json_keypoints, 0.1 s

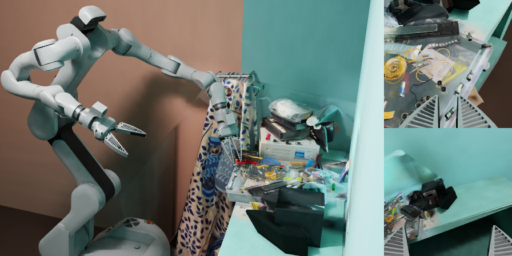R 344 -265 301, 92 1 -38, -10 -96 -28, 119. L 647 117 123, 42 -38 -82, -78 -62 -11, 26. Camera 1074 -1599 916, -33 88 -34, 94 35 0
{"right": {"points": [233.1, -266.8, 346.7, 351.1, -199.3, 319.7, 336.6, -331.7, 281.3]}, "left": {"points": [596.9, 162.5, 221.4, 629.2, 102.3, 120.1, 665.1, 130.8, 125.1]}}

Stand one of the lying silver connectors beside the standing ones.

{"left": {"points": [612.3, 138.4, 229.2, 634.2, 77.3, 125.6, 674.9, 99.7, 131.6]}}
